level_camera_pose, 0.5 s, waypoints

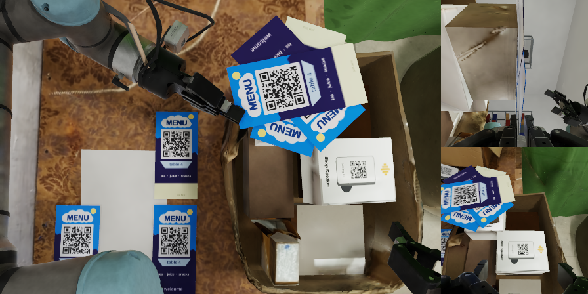R 283 430 -64, -1 87 49, 100 2 -2, 88. L 45 551 107, 87 -1 -49, 0 -100 1, 12. Camera 859, 4 99 9, 100 -4 0
R571608234499587549600502498088 L511638277587499451500400501012

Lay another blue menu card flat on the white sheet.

L512637276587499451500400501000
